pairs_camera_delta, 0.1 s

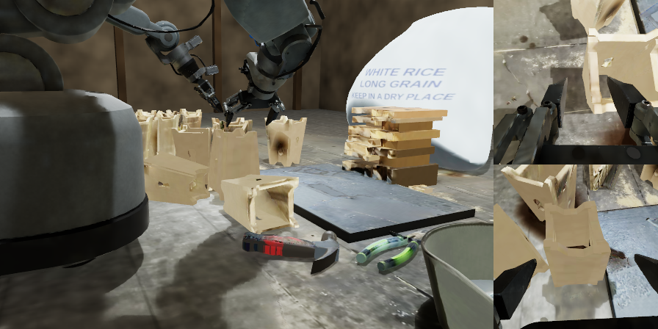R 0 -94 993, -25 53 81, 94 -8 34, 101. L -93 -188 1398, 59 76 27, 28 12 -95, 43. Camera 298, 0 -98 -21

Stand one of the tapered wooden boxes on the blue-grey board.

R: position x=-3 y=+3 z=+6 rotation rx=-0.5 ry=-5.0 rz=-1.0 | L: position x=+0 y=+0 z=+0 rotation rx=+0.0 ry=+0.1 rz=-0.1 grip=-1
